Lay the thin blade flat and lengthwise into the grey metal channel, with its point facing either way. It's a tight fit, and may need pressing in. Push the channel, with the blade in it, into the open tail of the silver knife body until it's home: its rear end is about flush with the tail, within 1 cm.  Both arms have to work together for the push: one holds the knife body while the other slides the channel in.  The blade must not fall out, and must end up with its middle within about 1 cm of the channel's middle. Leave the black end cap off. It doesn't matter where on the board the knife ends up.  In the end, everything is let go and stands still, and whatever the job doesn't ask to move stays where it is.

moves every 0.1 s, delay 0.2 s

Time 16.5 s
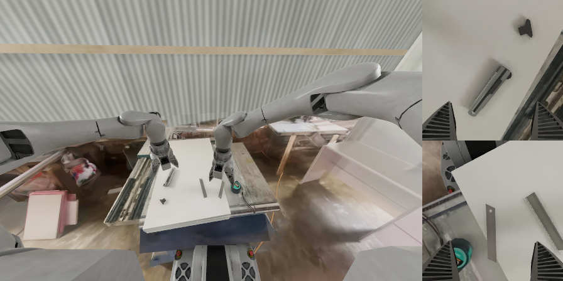C533 R516647361501600504405500530119e585528325 L437635374487597522413500450119e391526297 E500533

R502507496497498502500
R502506497
R502504499e499496501
R501503500e497495501
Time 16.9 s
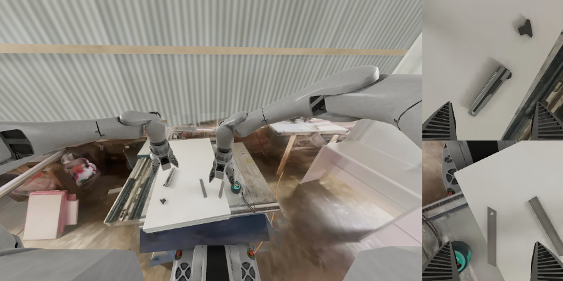C533 R516648360499600500404499527119e586529325 L437635374487597522413500450119e391526297 E500533

R499499502
hold
hold
hold
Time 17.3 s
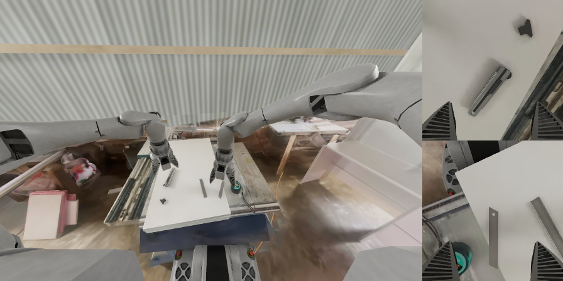C533 R516649360499600500404499527119e586528325 L437635374487597522413500450119e391526297 E500533

R499503500500500500477
R499506499500500500477
R499508499500500500468
R500509499500500499479
R501510500500500499467
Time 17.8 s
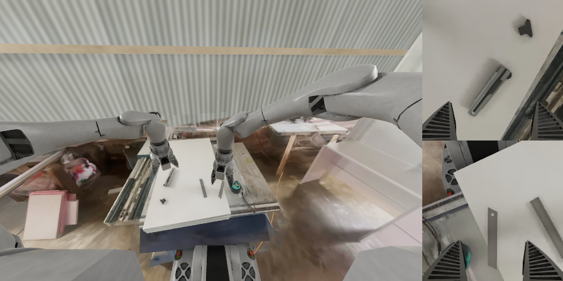C533 R516650360499600500404499527087e585528325 L437635374487597522413500450119e391526297 E500533

R501510500501500499478
R501510500501499500467
R500509499500499500479
R501509499500500499492
